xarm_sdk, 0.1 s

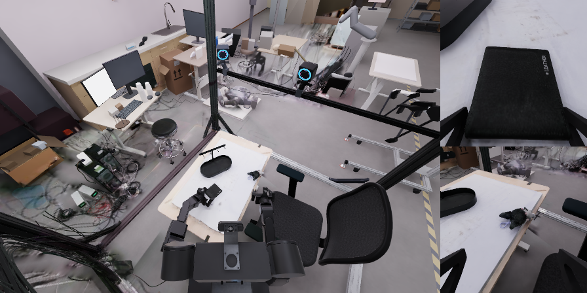R 441 -228 197, 93 -1 -36, -1 -100 0, 99. L 504 140 13, 59 -61 -53, -71 -70 2, 99. Camera -102 25 1276, 66 2 -75, 0 -100 -2
right.set_servo_cartesian([440.9, -227.8, 196.8, 179.8, -69.1, -0.3])
right.set_gripper_position(843)
left.set_servo_cartesian([503.8, 140.3, 12.9, 178.3, -58.1, -43.8])
left.set_gripper_position(841)

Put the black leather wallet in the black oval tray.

right.set_servo_cartesian([440.9, -227.9, 196.9, 179.8, -69.1, -0.4])
left.set_servo_cartesian([503.8, 140.3, 12.8, 178.3, -58.1, -43.9])
left.set_gripper_position(594)
